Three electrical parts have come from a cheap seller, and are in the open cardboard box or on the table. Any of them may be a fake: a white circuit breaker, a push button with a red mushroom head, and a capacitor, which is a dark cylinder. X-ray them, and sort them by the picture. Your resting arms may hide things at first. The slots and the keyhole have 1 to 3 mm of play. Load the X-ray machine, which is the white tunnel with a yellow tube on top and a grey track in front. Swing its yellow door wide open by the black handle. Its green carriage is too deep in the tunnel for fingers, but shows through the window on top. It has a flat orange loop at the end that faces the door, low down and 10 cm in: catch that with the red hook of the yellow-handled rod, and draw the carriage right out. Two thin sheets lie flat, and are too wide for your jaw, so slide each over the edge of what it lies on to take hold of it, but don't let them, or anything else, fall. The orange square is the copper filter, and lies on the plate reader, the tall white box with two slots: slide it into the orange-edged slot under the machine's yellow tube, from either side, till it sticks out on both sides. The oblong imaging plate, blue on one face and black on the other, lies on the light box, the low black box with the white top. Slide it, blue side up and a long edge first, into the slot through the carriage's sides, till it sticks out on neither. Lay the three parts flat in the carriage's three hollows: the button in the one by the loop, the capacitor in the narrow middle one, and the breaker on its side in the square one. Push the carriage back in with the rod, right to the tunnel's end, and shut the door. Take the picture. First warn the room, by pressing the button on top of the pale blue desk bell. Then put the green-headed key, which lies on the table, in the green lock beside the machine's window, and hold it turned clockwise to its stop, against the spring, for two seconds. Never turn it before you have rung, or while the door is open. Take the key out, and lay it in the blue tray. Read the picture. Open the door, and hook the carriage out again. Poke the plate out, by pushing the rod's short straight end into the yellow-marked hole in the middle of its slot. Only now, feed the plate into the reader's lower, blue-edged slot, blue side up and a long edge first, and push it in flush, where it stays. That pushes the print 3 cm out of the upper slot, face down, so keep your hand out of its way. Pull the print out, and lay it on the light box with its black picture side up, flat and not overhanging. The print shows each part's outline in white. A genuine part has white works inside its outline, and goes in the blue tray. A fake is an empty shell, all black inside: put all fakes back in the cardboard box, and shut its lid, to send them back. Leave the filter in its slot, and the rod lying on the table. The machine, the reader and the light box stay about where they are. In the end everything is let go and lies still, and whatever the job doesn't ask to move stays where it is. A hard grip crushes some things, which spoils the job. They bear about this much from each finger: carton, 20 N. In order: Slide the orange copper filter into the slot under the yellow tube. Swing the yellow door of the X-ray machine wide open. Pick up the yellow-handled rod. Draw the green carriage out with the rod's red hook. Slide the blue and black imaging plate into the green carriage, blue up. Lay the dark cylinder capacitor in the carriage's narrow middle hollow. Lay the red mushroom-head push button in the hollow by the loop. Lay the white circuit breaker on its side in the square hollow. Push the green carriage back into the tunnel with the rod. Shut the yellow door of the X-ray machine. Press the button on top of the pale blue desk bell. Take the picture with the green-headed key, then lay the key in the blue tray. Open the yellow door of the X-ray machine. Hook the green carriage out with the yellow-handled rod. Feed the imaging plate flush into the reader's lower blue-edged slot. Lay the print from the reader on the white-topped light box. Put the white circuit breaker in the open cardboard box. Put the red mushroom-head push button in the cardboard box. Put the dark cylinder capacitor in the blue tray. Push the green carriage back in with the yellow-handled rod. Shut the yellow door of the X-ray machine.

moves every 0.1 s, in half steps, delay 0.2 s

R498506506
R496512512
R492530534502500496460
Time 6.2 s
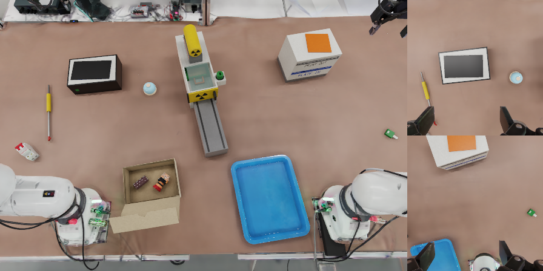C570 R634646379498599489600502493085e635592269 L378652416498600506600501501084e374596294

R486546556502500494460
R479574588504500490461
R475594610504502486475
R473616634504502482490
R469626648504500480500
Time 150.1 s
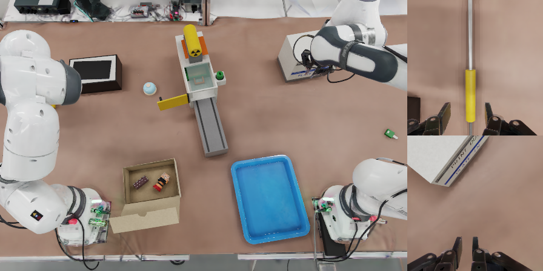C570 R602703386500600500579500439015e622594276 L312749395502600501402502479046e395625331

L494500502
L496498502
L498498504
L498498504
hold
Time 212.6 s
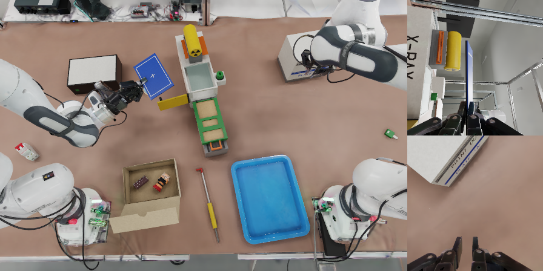C570 R602703386500600500579500439015e622594276 L447703379583480552481402491003e363606312

L579548370504522496497
L569544372496522492497
L557536388494520488497
L547528402492516488497
L534520432494510488497
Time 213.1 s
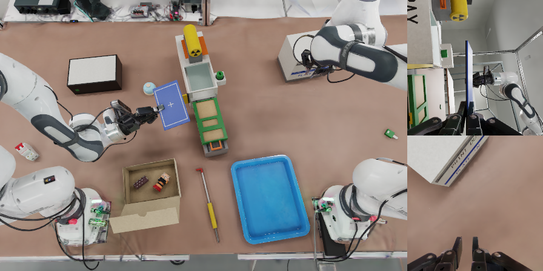C570 R602703386500600500579500439015e622594276 L462711352592482535485402489003e366609318

L524514456494504490497
L514506478496500490497
L508502494498498490497
L506500500500498490497
L504500502500496492497
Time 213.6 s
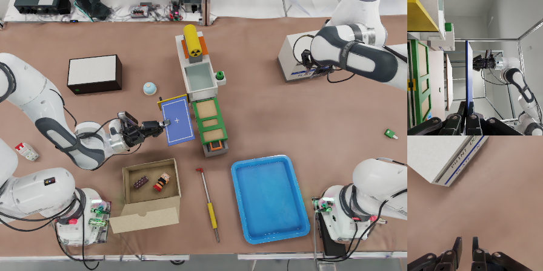C570 R602703386500600500579500439015e622594276 L466714342594482530483402494003e366613322

L504500506500496492497
L504500506500496492497
L504500506500496492497
L504502504498496494497
L504504506
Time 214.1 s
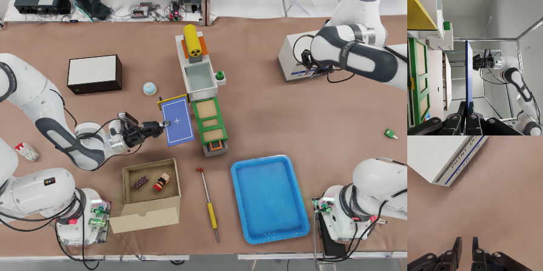C570 R602703386500600500579500439015e622594276 L466714342593480530481402493003e366614323

L504502506
L502500506
L502498504
hold
hold
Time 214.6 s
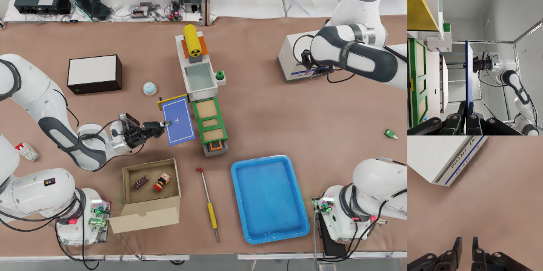C570 R602703386500600500579500439015e622594276 L467715343592478531479402494003e365616326

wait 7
L498504500
L498512500500502504497
L498530502498502510497
L498548504498504516497
L498568506496506520497
L498580510494506524497
L498586512494508524497
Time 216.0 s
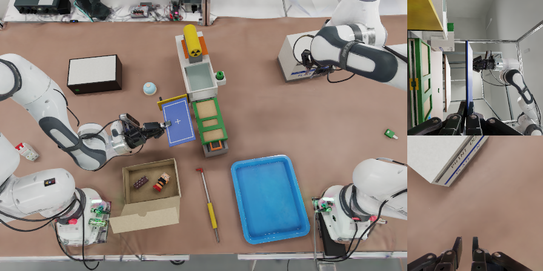C570 R602703386500600500579500439015e622594276 L467718342594483530484401495003e366617326

L500590512492508522497
L500588514490506518497
L502584514490504514497
L502578514490504510497
L502574516490502506497
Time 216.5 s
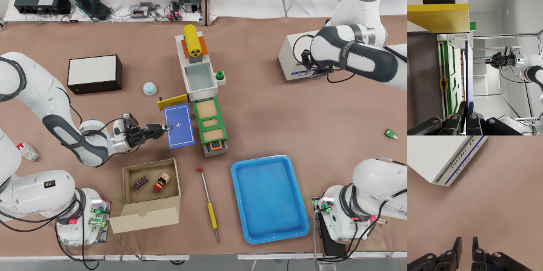C570 R602703386500600500579500439015e622594276 L466730344596496527498400496003e368618328

L504568516492502502497
L504564514492502500497
L506558510494502500497
L508554506494504500497
L510546500
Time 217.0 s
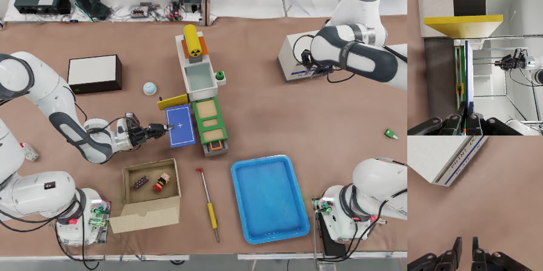C570 R602703386500600500579500439015e622594276 L467737348596499528500400498003e369623332

L510540498
L508534496
L506532494
L502530494
L500528494
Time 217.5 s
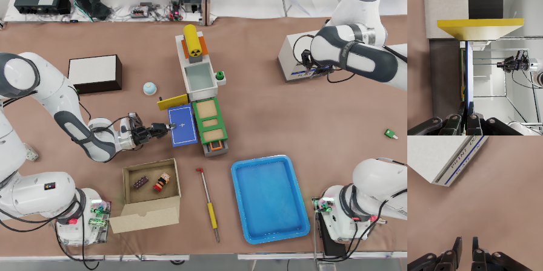C570 R602703386500600500579500439015e622594276 L469740349596499528499400499003e369626335

L500528494
L498528492
L500526492
L498518496
L500510498
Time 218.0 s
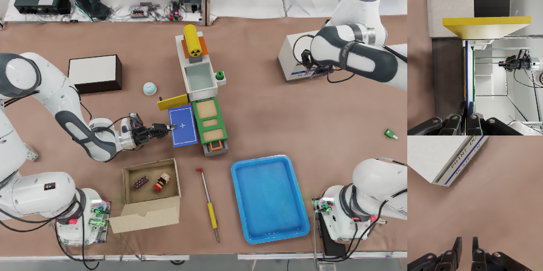C570 R602703386500600500579500439015e622594276 L469742349596500526500400500003e369627336

hold
hold
L498494500
L498492500
L498494500
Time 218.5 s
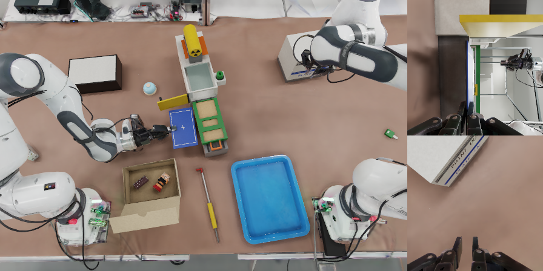C570 R602703386500600500579500439015e622594276 L469744348597500526500400501003e368630338

L498494500
L498494500
L498494500
L498494500
L498494500
L498492500
L500492500
L502490502
L502490500
L502492500
L500496500
hold
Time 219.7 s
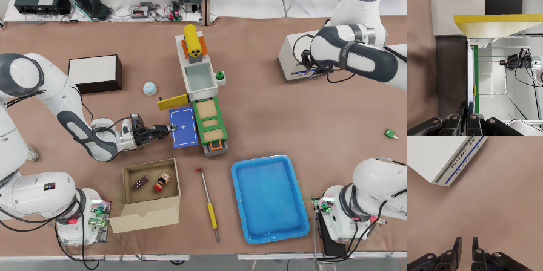C570 R602703386500600500579500439015e622594276 L469743349597499526499400499003e368630337

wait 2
L500500500
L504500502
L506500502
L508500504
L510500506
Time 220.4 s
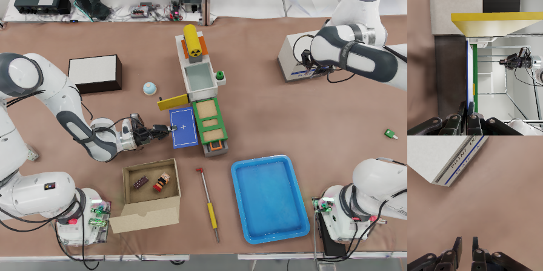C570 R602703386500600500579500439015e622594276 L470743348597499525500400499003e368629337

L512502508
L514502510
L514504510
L516504510
L516502510
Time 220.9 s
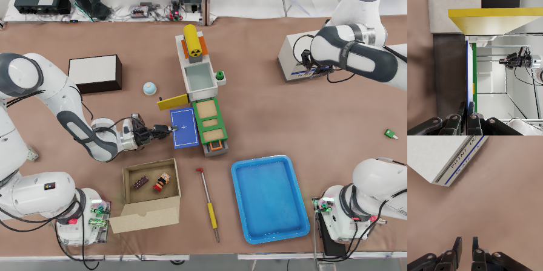C570 R602703386500600500579500439015e622594276 L470743348597499525500400500003e369629337

L518502510
L518502510
L516502510
L516502510
L516502510
L514502508
L512502508
L510502506
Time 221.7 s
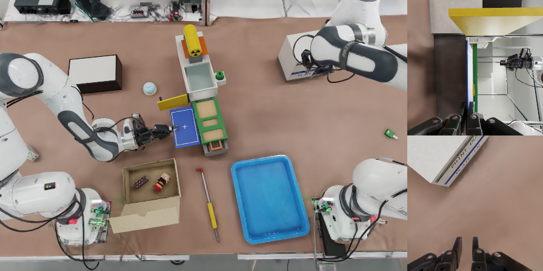C570 R602703386500600500579500439015e622594276 L471743348596500526500400500003e369629337

L510502506
L510502504
L508502502
L506502502
L506502502
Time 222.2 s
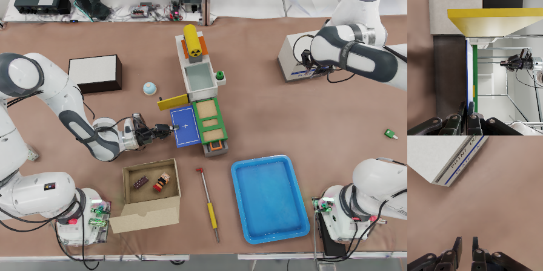C570 R602703386500600500579500439015e622594276 L472743349596500527500400500003e369629337

L506502502
L506502502
L506502502
L506502502
L506502502
L506502502
L506502502
L506502502
L506502502
L506504502
L506504504
L506506504
L506506504
L504508504
L504508504
L504510504
L504510504
L504510504
L504510504
L504510504
L504510504
L504508504
L504508504
L504508504
L504508504
L504508504
L504508504
L504508504
L504508504
L504508504
L504508504
L504508504
L504508504
L504508504
L502508504
L502508502
L498508502502502500497
L494508500502504500497
L488508498
L482508496500506500497
L476506492500508500497
L472506488500510500497
L468506486500510500497
L466504484500510500497
L466504482500508500497
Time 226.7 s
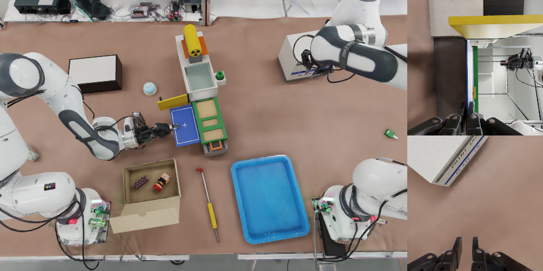C570 R602703386500600500579500439015e622594276 L471743350597500525500400499003e369629337

L468504482498506500497
L470504482
L472502482
L472502482
L472502482
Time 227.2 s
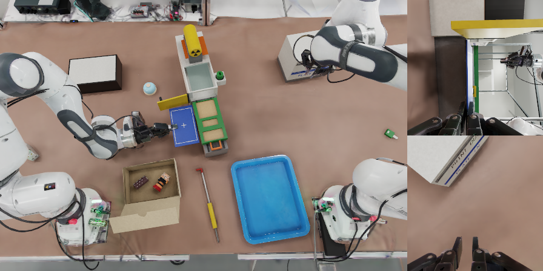C570 R602703386500600500579500439015e622594276 L470743350597500523500400499003e369629337

L474502484
L478500486
L486498490
L496494494
L504492496
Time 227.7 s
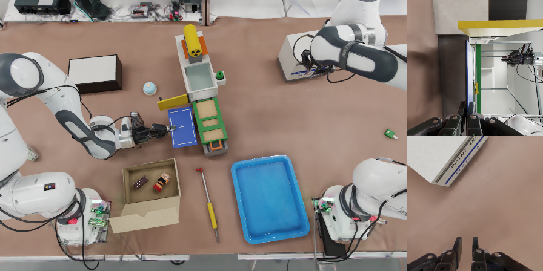C570 R602703386500600500579500439015e622594276 L468745349598501521501400500003e369629337

L508492496
L510492498
L514492498
L514492498
L514492500
L512494500
L510496502
L510496502
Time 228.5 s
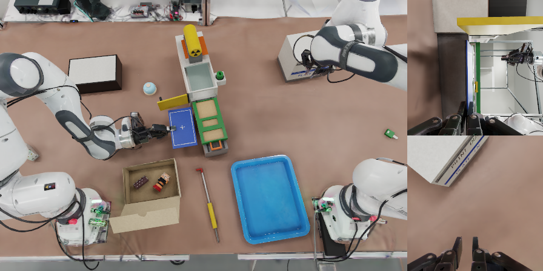C570 R602703386500600500579500439015e622594276 L468744348598500520501400500003e369629337

L510496502
L508496502
L506498504
L502500504
hold
hold
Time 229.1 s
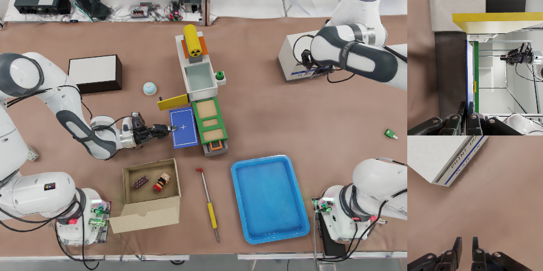C570 R602703386500600500579500439015e622594276 L470743348598500521500400500003e369629337

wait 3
L502502498
L502502500
L504502500
L506502500
L510502502
L512502502
